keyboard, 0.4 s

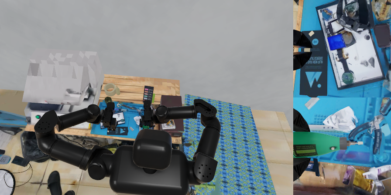R 24 1130 447, -5 100 7, 100 5 2, 48. L -222 1140 424, -1 100 -1, 100 1 -3, 7. Camera 1190, 2 85 52, 100 -3 0

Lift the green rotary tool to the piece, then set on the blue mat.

R> f10 w1 k1 e1 j1 x45 L> a5 f14 s1 x7
